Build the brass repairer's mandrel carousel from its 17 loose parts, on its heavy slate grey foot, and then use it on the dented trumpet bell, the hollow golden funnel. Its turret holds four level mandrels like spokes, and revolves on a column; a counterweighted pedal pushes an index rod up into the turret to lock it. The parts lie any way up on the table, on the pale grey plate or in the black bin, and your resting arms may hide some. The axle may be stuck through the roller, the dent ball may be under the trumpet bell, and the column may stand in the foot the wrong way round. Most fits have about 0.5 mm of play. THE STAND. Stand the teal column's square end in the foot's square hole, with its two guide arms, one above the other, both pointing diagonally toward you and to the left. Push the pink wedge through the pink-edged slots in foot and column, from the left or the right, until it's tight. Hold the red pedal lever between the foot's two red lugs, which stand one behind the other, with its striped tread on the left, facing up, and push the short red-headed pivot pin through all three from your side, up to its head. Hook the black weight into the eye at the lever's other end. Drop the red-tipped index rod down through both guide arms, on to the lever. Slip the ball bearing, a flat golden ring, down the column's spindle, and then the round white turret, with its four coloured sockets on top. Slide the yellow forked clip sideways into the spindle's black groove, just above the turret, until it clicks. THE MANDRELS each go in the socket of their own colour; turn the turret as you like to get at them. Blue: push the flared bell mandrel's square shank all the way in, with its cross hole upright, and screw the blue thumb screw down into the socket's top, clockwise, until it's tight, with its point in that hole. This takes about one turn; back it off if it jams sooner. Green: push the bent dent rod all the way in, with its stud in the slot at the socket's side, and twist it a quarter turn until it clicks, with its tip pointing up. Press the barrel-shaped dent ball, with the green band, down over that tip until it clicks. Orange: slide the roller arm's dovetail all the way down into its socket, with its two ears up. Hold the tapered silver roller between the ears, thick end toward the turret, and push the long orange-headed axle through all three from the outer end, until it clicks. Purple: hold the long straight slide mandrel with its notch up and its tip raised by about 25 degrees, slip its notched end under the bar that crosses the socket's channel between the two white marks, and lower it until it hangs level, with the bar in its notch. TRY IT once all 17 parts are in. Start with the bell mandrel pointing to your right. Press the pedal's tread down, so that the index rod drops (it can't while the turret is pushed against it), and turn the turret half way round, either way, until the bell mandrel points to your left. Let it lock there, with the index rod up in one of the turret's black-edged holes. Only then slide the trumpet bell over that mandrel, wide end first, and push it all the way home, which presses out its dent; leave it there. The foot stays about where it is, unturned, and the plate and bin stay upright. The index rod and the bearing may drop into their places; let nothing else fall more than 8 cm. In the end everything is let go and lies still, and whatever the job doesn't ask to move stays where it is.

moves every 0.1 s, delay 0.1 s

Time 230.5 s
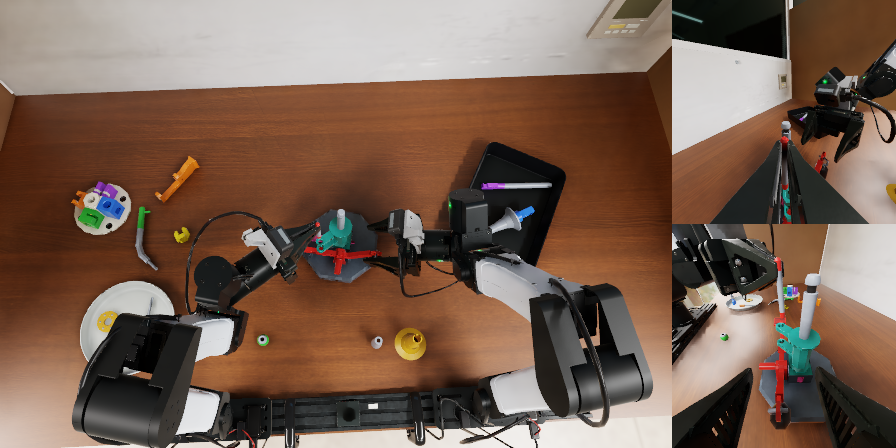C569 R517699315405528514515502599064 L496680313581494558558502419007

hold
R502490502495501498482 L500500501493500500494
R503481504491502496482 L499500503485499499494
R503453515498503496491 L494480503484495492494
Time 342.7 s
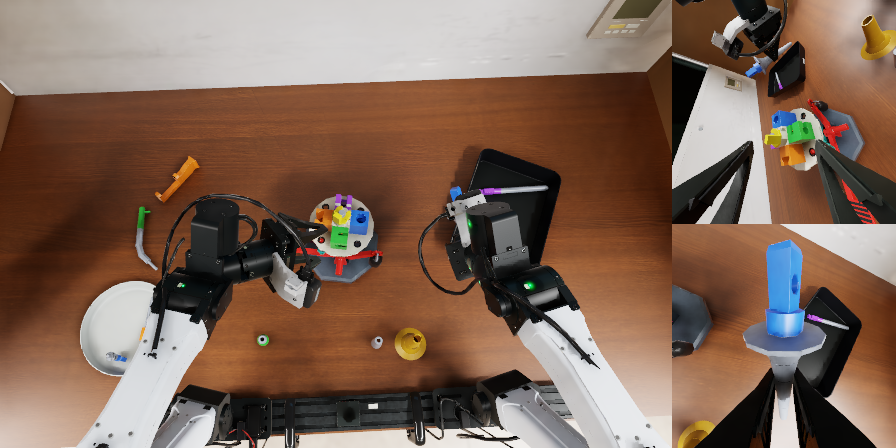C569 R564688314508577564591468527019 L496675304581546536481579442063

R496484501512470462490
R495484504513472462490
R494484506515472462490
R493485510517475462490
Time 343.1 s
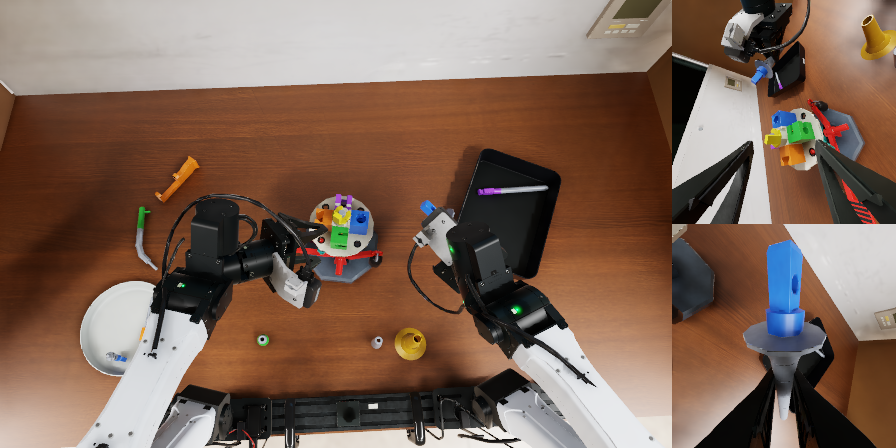C569 R559686315507566575562438548019 L496675304581546536481579442063

R493487511518478462490
R497501509513484465490
R501513506508490467490
R495517505503494474490
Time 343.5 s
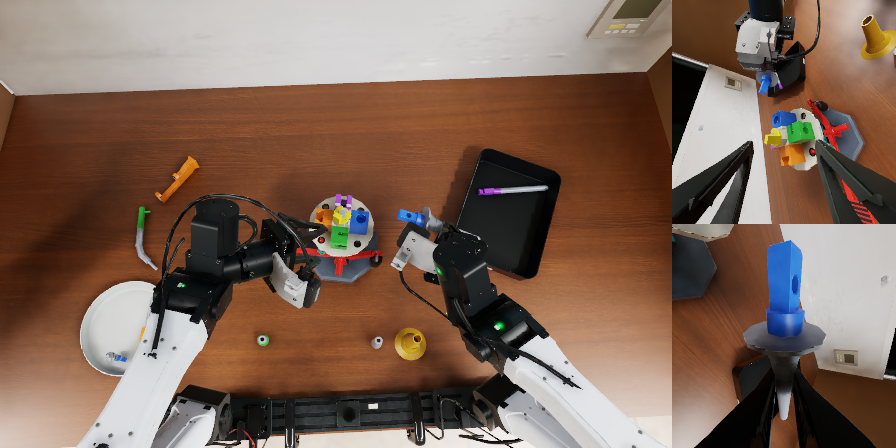C569 R553685319504550587528416547019 L496675304581546536481579442063

R487514504500497480490
R485502504501499488490
R487493505503501493490
R489483508506502497490
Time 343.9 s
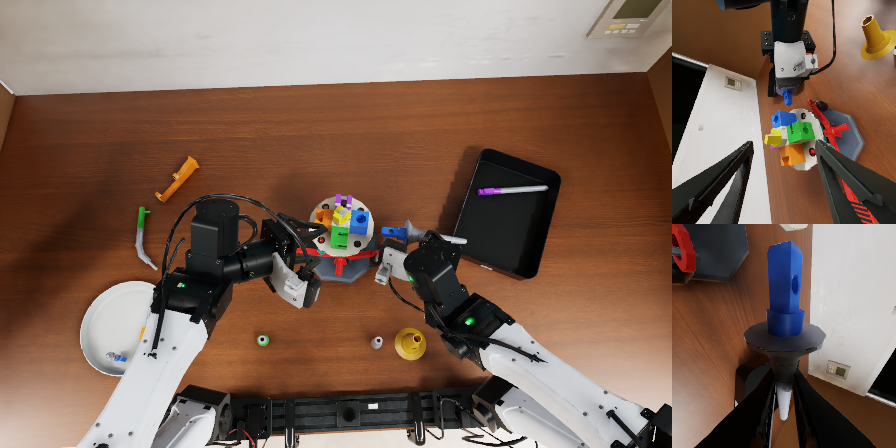C569 R548695318506553584507415553019 L496675304581546536481579442063

R488478510507503499490
R491475511508503501490
R494475510508504502490
R497476509508504502490
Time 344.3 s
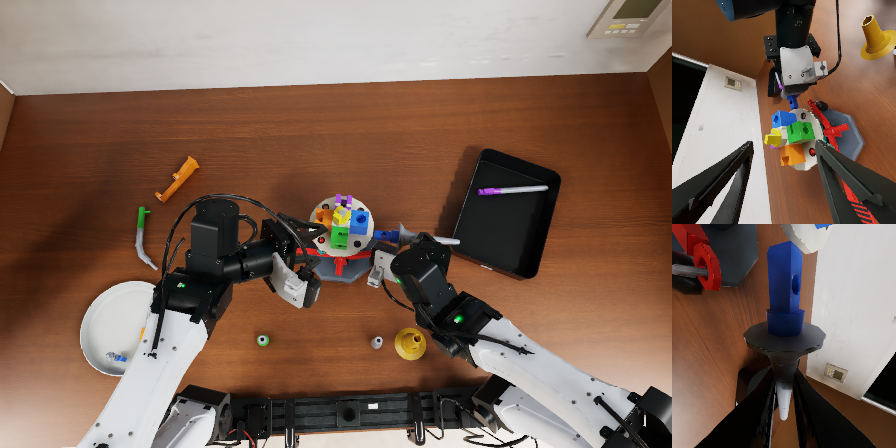C569 R546696318507554584503416554019 L496675304581546536481579442063

R497476509507504503490
R497476510507504503490
R497476510507503503490
R499482507506503502490
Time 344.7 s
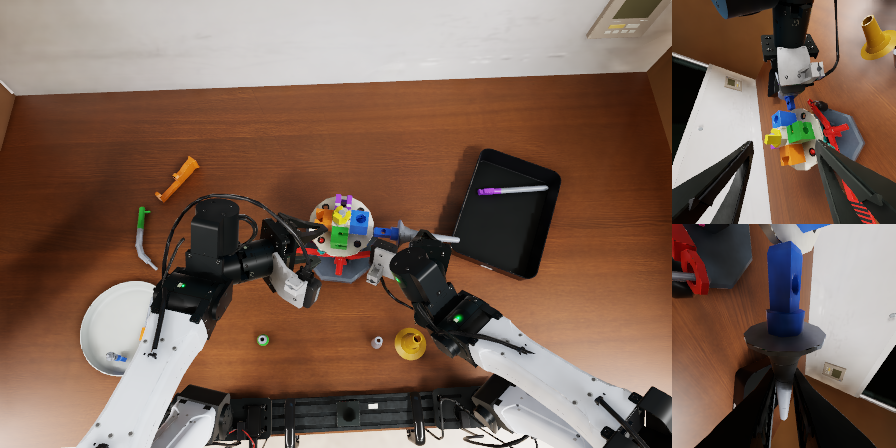C569 R545694319507552585505414552019 L496675304581546536481579442063

R500490503504502501490
R500494502
R500495501
R499497501
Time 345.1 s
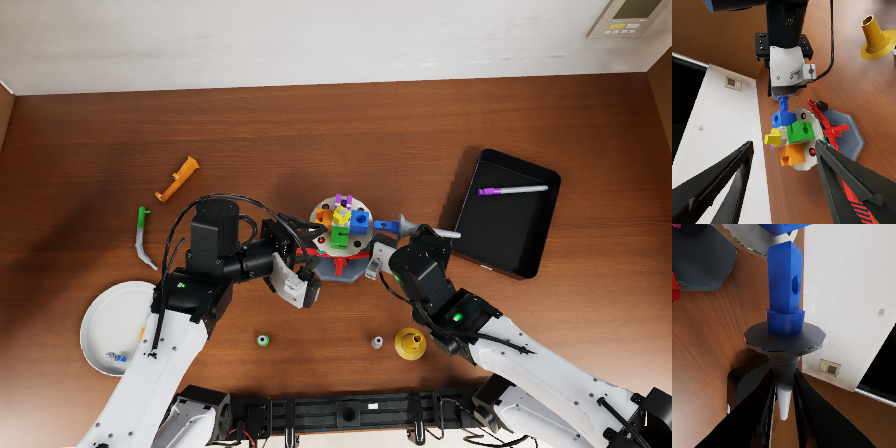C569 R545691320509549587506413548019 L496675304581546536481579442063

R499498500
hold
hold
hold
hold
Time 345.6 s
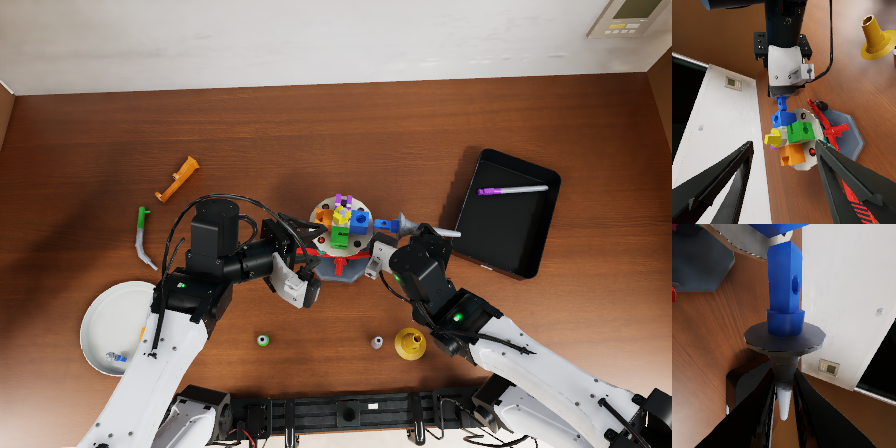C569 R545690320509548587507412548019 L496675304581546536481579442063

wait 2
R498500500497499499490
R496500499495499499490
R494501499494498499490
R492504499493497500490
R494507499493497499490
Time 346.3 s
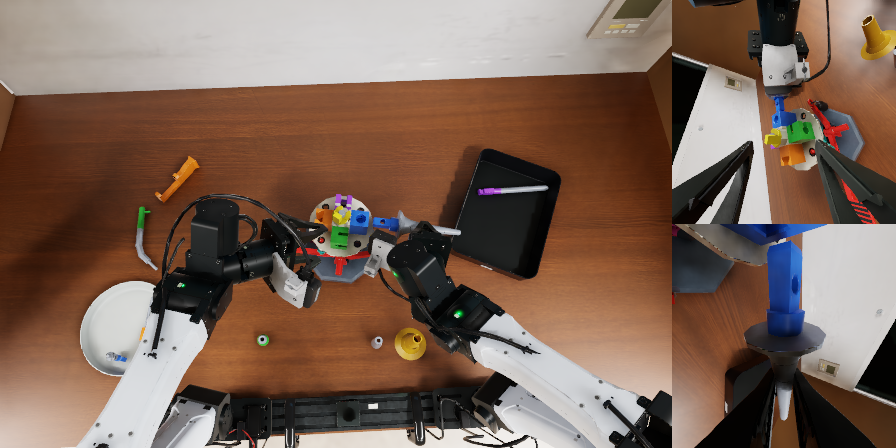C569 R544688320509550586506413550019 L496675304581546536481579442063

R495508499495498500490
R497508499496499500490
R499509498496499499490
R499508498497499499490
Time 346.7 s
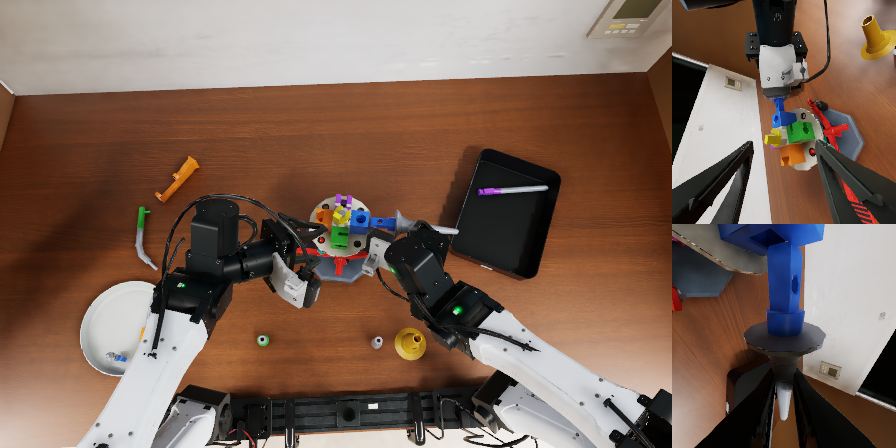C569 R543688320508552585506415552019 L496675304581546536481579442063

R499508498497499499490
R499507499497499499490
R500506499
R500503500
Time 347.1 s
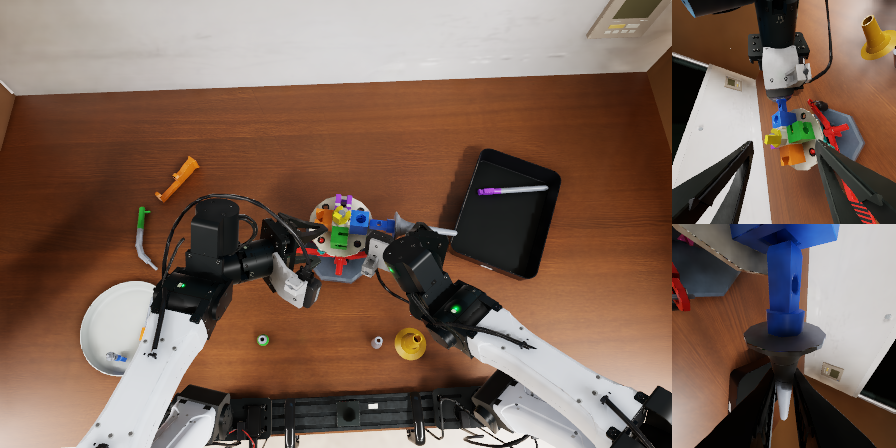C569 R543690320507554584505416554019 L496675304581546536481579442063

hold
hold
R502501500500501498490
R502500500500500499490
R501499500
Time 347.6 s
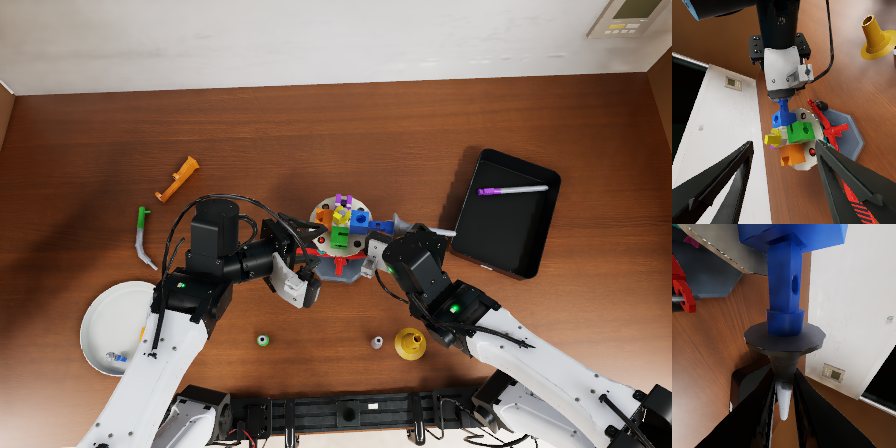C569 R543690320507555583505416555019 L496675304581546536481579442063

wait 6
R501498501
R501497501502501500490
R501498501
R501499500501500500490
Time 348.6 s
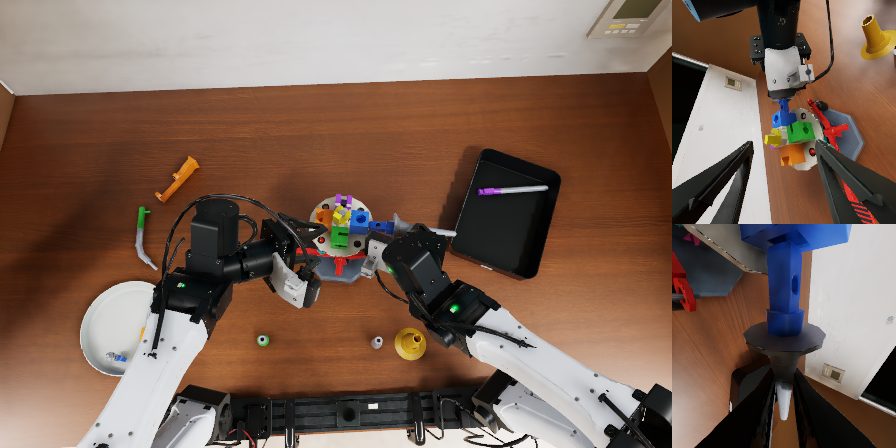C569 R543690320507555583504416555019 L496675304581546536481579442063

hold
hold
R500502499
R500503499
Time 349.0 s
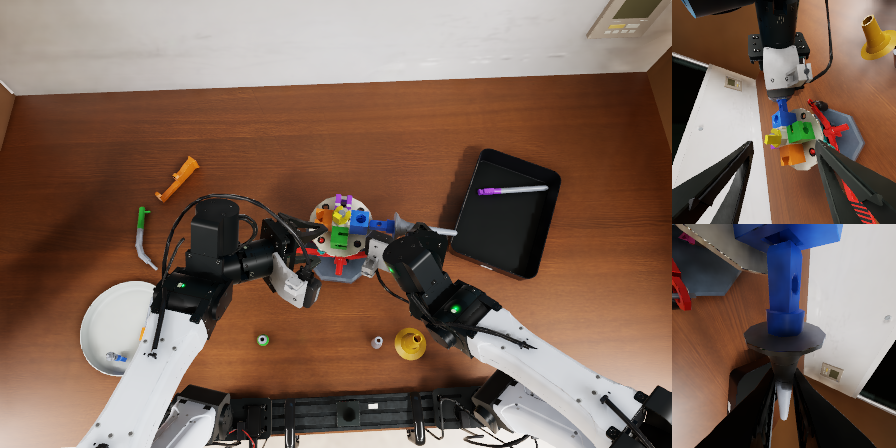C569 R543689320507554584504416554019 L496675304581546536481579442063

R500502499
R500503499
R500503499
R500503499
R500503499
R500503499
R500503499
R500503499
R500503499
R500503499
R500503499
R500503499
R500502499
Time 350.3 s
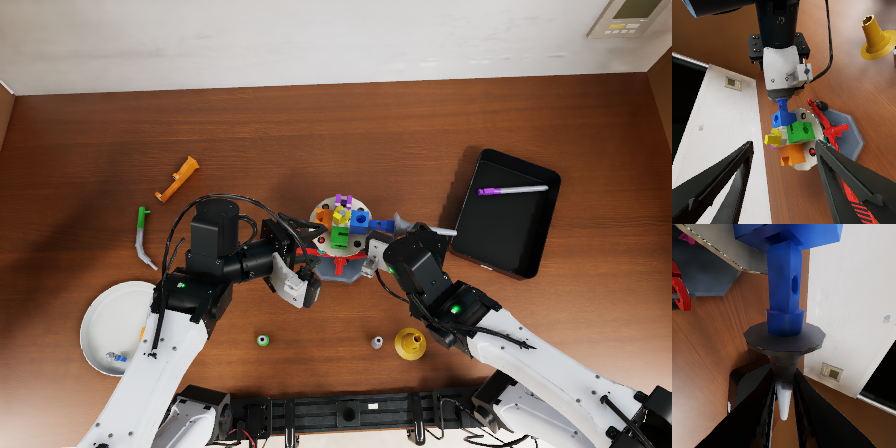C569 R543690320507554584504416554019 L496675304581546536481579442063

hold
hold
hold
hold
R500501500500501501490
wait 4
R499500500
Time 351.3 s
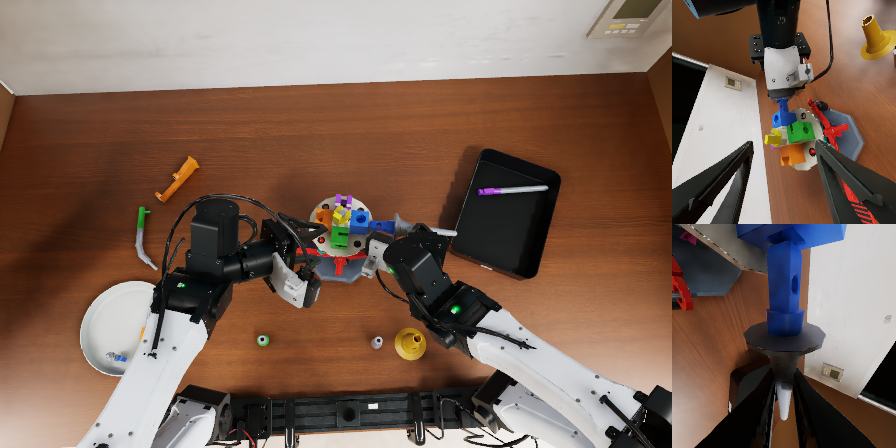C569 R543690320507554584505416554019 L496675304581546536481579442063

R498500501
R498500501
R498498501
R497497501
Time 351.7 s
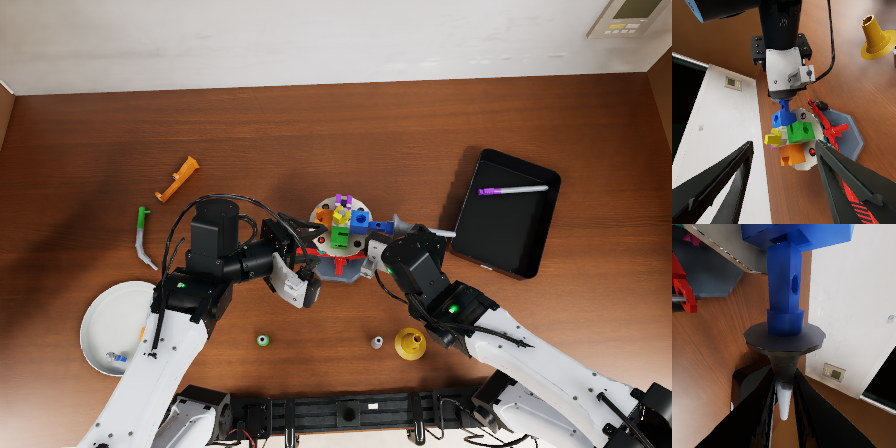C569 R543691320507555583505416555019 L496675304581546536481579442063

R497496501
R497496502
R497495502
R497495502
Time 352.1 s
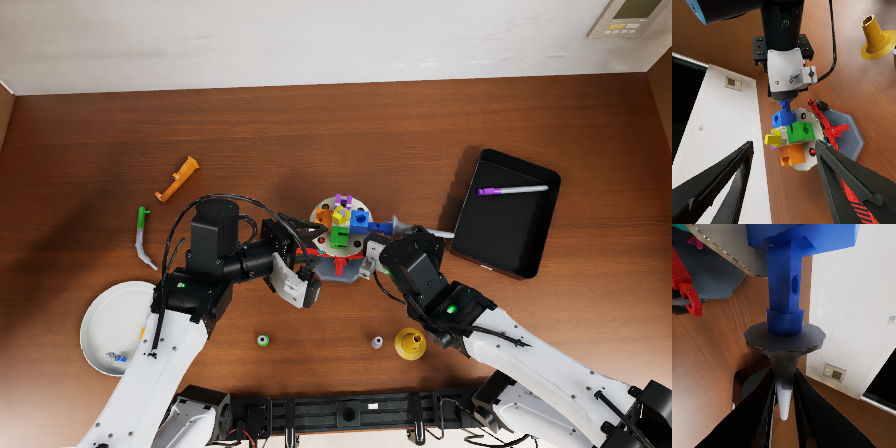C569 R542691320508555583505416555019 L496675304581546536481579442063

R496494503
R496494503
R496493503
R496492503
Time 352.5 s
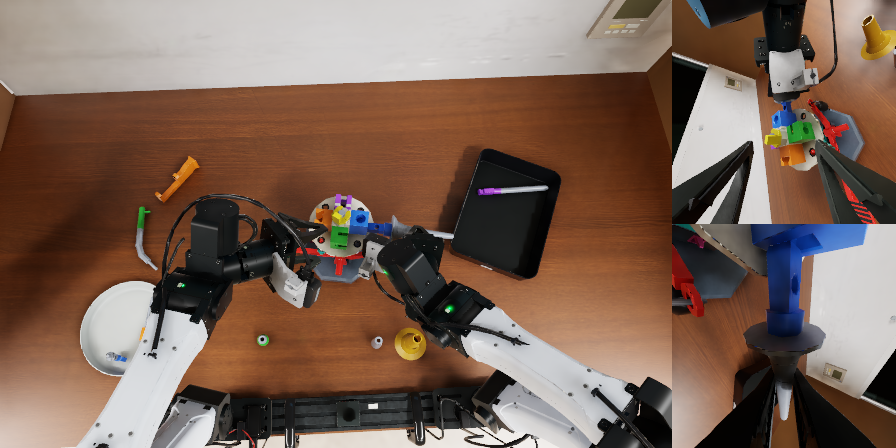C569 R542692320508555583505417555019 L496675304581546536481579442063

R496492503
R496492503
R496492503
R497493503
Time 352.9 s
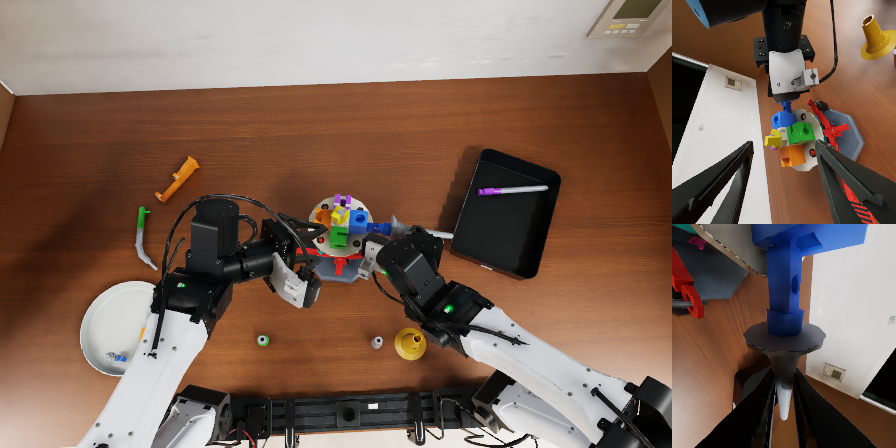C569 R542692320508555583505416555019 L496675304581546536481579442063

R498495502
R498496501
R498497501
R498498501
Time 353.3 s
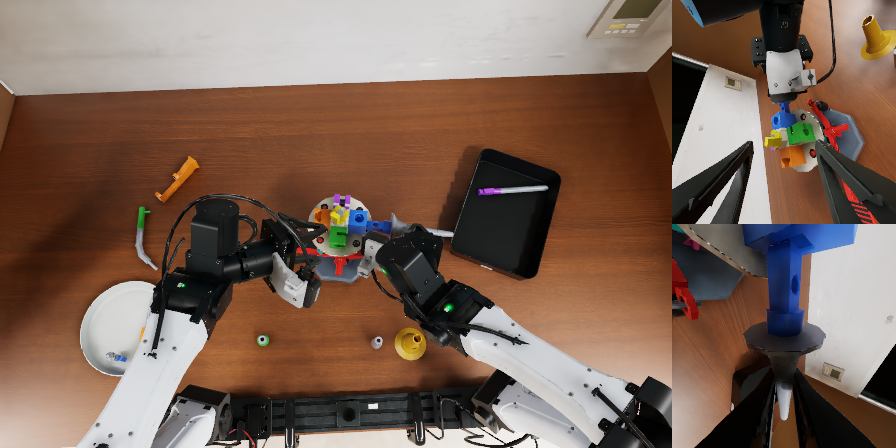C569 R542691320509554584505416554019 L496675304581546536481579442063

R498498501
R498499500
R498499500
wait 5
R498499501
R497499501
R496499501
R495499501
R499502500
hold
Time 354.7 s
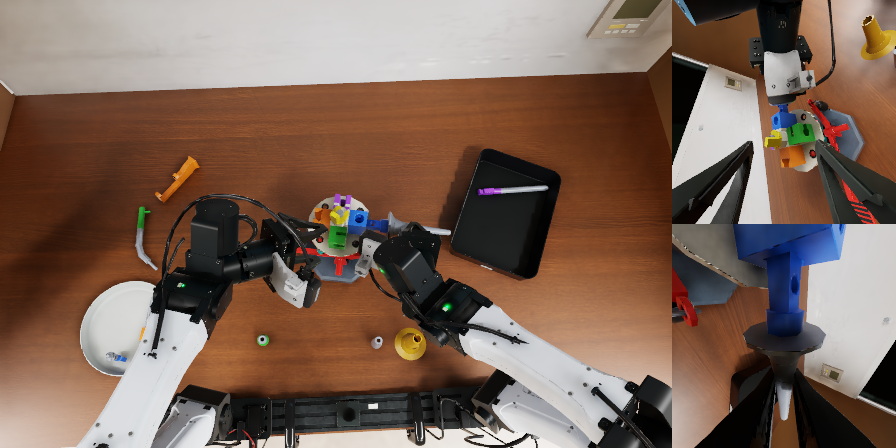C569 R540690320507554584505416554019 L496675305581546536481579442063

hold
hold
hold
hold
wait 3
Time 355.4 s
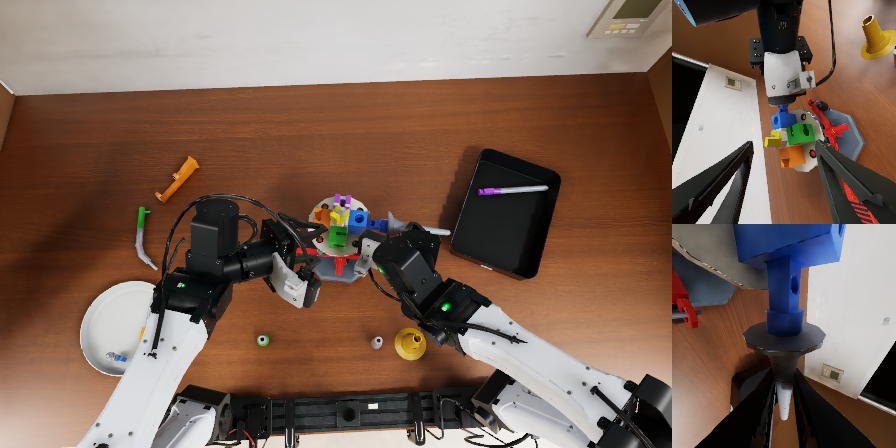C569 R540690320507554584505416554019 L496675305581546536481579442063

R499500499500501499490
R497498499500501498490
R494498500
R493499501
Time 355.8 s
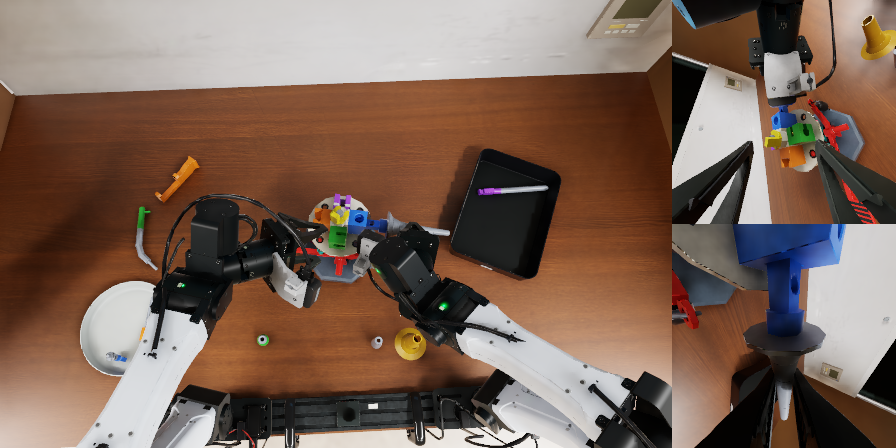C569 R539689320509554584505416554019 L496675305581546536481579442063

R492500501
R491500501
R491500500
R491500500
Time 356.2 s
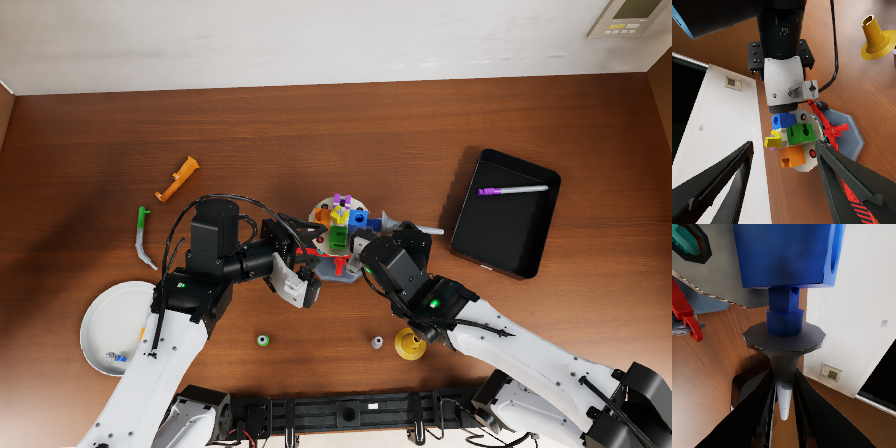C569 R537689321509554584504416554019 L496675305581546536481579442063

R493500500
R492500501
R492500501
R493500500
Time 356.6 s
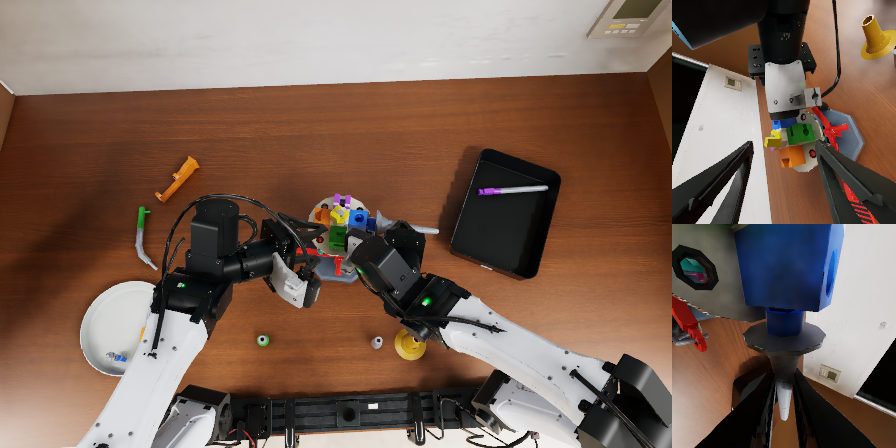C569 R534689321510554584504416553019 L496675305581546536481579442063

R496500500
R497500500
R497500500
R496500500
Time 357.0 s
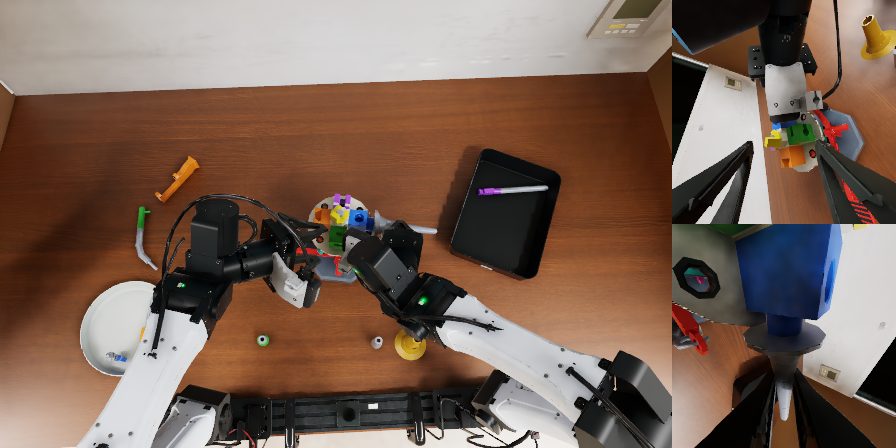C569 R534689321510553584504415553019 L496675305581546536481579442063

R496500500
R497500500
R497500500
R497500500
R497500500
R497500500
R497500500
R497500500
R497500500
R499500500
R500500500
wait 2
R500500500499499501522
R500500500499499501522
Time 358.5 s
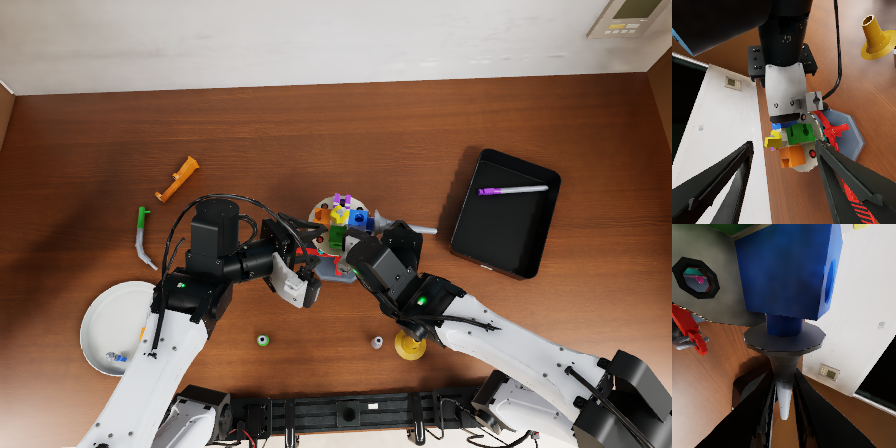C569 R534689321511553584504415553021 L496675305581546536481579442063

R501500500499499500517
R509504498500501497500
R511504498500502496500
R511504498500502496500
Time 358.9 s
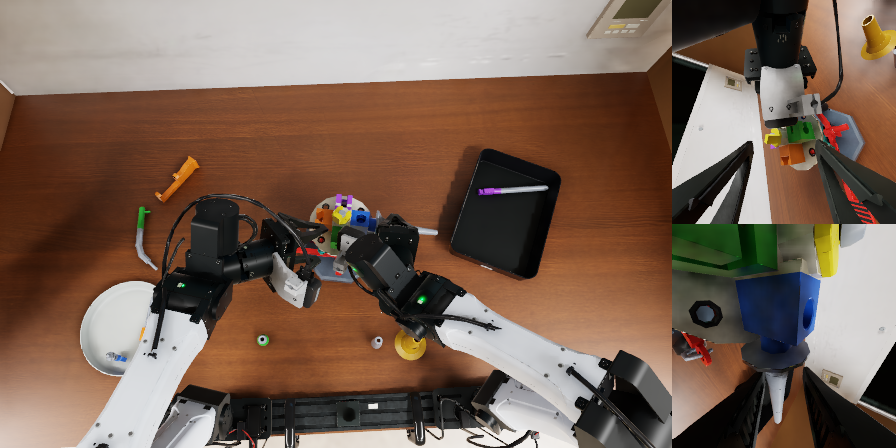C569 R531688322505554584507416554039 L496675305581546536481579442063

R511505498500502496500
R510506498499502495500
R508505498499502496500
R505504499500501497500
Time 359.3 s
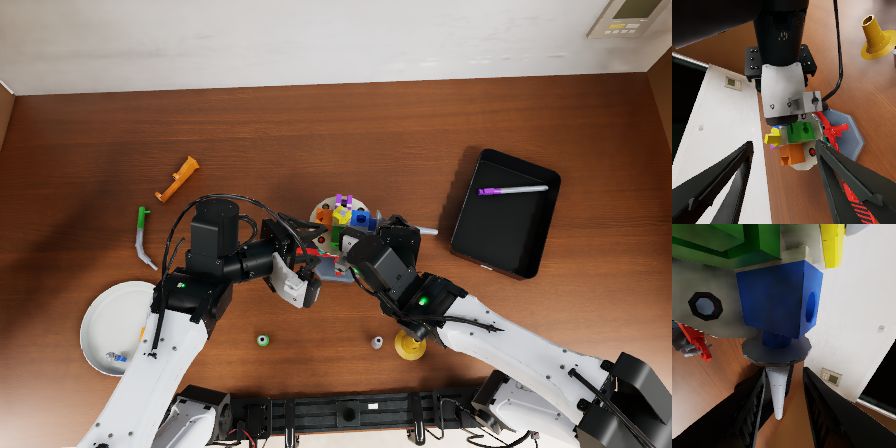C569 R532689321507554584506416554039 L496675305581546536481579442063

R503503499
R501502500
hold
hold
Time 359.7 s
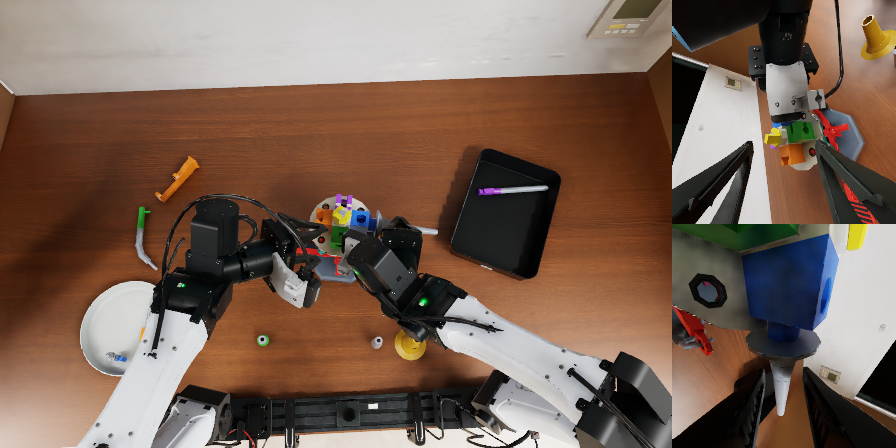C569 R533690321509554584504416554039 L496675305581546536481579442063

hold
hold
hold
R502499493499501499500 L486509500492491503476
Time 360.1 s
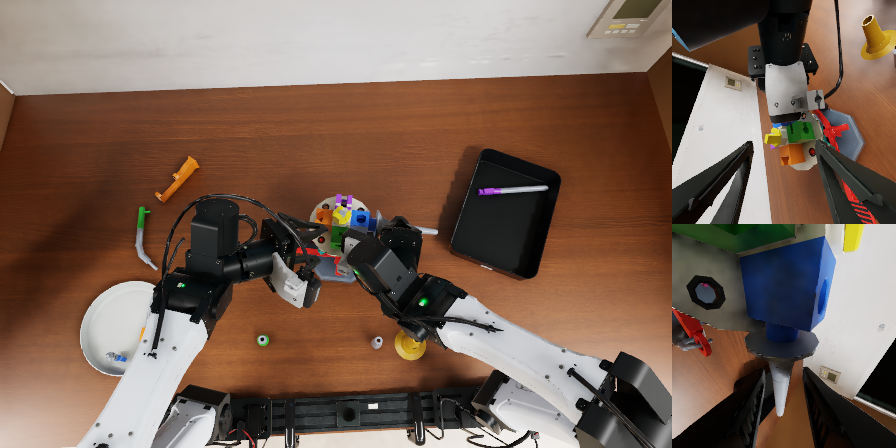C569 R533689321509554584504416553039 L496675305581546536481579442063

R504497485498502498500 L471518500484483506476
R502492483 L456520504481474508488
R495483485503501504500 L450516509483470509500
R493479489504501506500 L444513510483468510500
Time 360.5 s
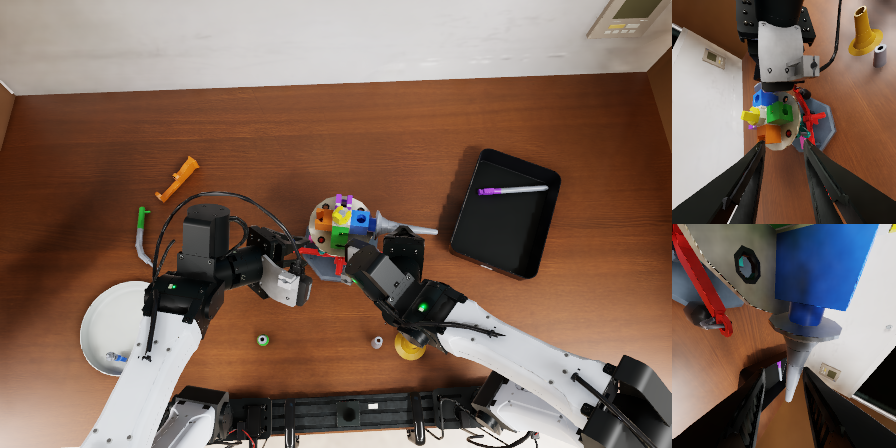C569 R535691316513557582499418557039 L487682303572558539487565426040

R493479491504501506500 L440512510483466510500
R491479494504501507500 L438510506484465510500
R488479496504500507500 L437511502483465510500
R490481498504501507500 L436511497482465510500
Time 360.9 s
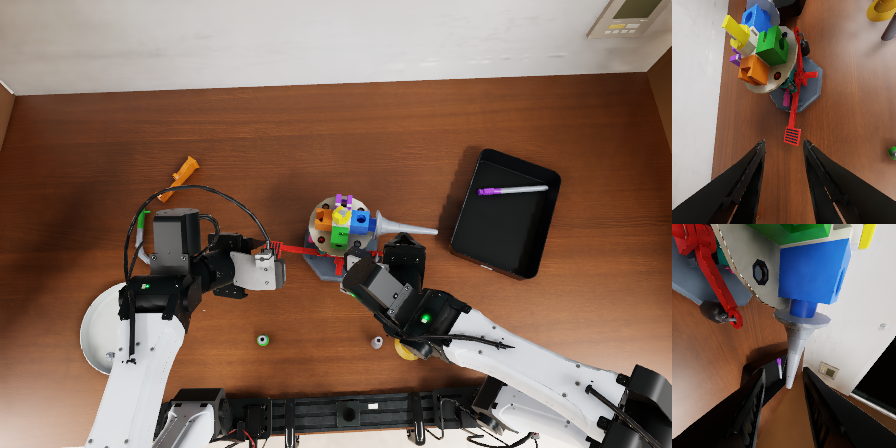C569 R534688312511556582499417556039 L468688302550574545510546412040

R492484500503501506500 L436510494482465510500
R494486501503501505500 L436511488481465510500
R494487502503501505500 L436510484480465510500
R494487501503501505500 L437508480480466510500
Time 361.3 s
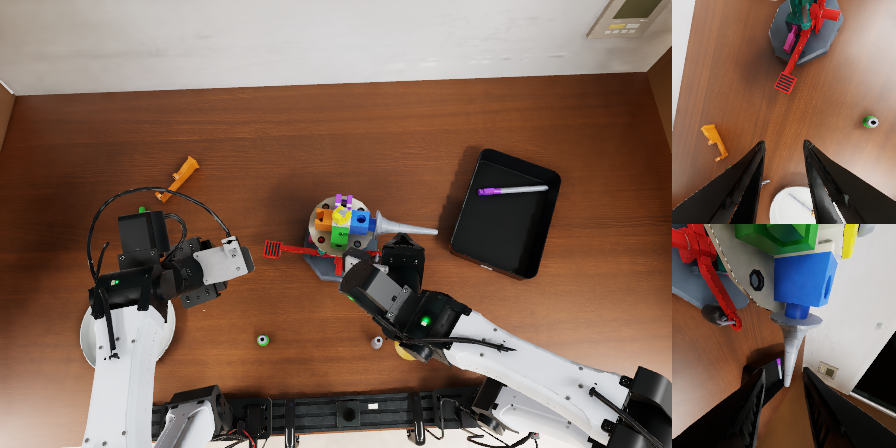C569 R534687312511555583500417555039 L450691298526588539540527412040

R494487501502500505500 L437507477480466511500
R495490501502500504500 L439506472480467511500
R497494501 L439505468479467511500
L440504465478467511500
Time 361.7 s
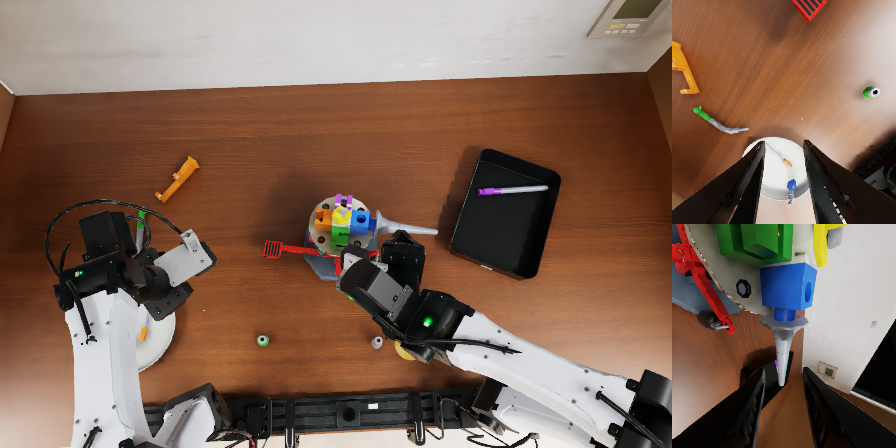C569 R533684312509554584504416554039 L432694289507597522568512427040

L441504463478468511500
L443504462478470510500
L445505460479471510500
L450508465482475509500
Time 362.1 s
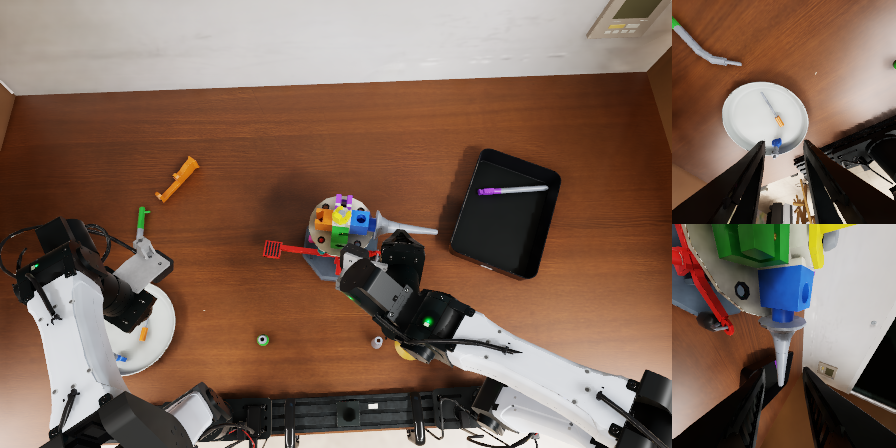C569 R532684312509553584504415553039 L415696278496600499588503453040

L455509468484479508500
L463515474487485505500
L470520479490489504500
L483522482492494502500
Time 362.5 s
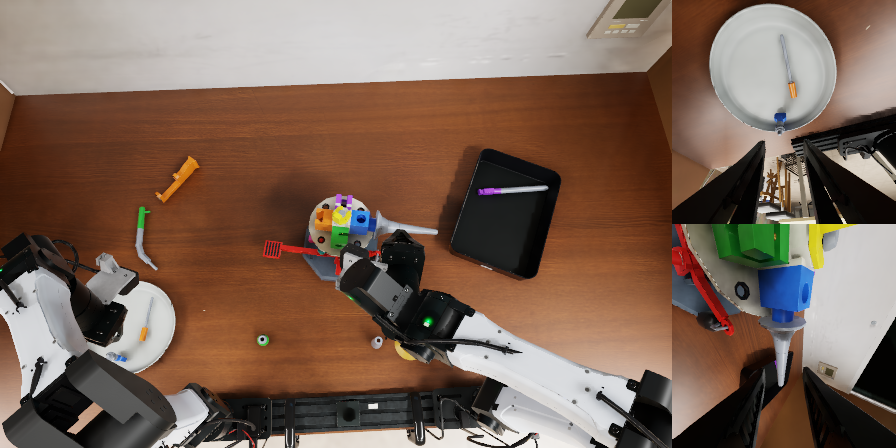C569 R532684312509553584504415553039 L403700269494598482596501473040

L497524480492497499500
L505519481493498497500
L505513486495499497500
L502507491496500499500
